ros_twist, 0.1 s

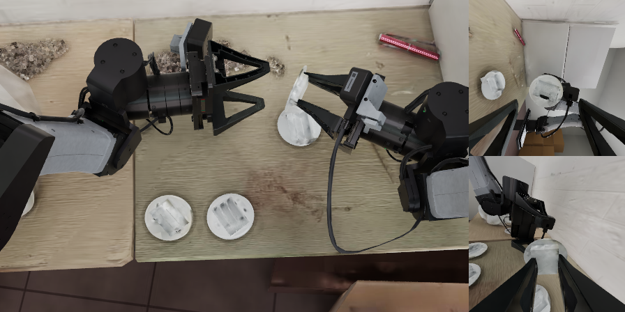R 364 -119 133, 45 89 -4, 86 -42 28, 34. L 370 -52 134, 12 -99 -2, 5 -2 100, 91. Camera -1 -12 839, 36 -1 -93, 0 -100 1

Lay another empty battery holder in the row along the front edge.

right_twist: {linear: {x: 0.002, y: -0.004, z: 0.001}, angular: {x: 0.00, y: 0.00, z: 0.00}}
right_gripper: {position: 0.023}
left_twist: {linear: {x: 0.000, y: 0.000, z: 0.000}, angular: {x: 0.00, y: 0.00, z: 0.00}}
left_gripper: {position: 0.092}
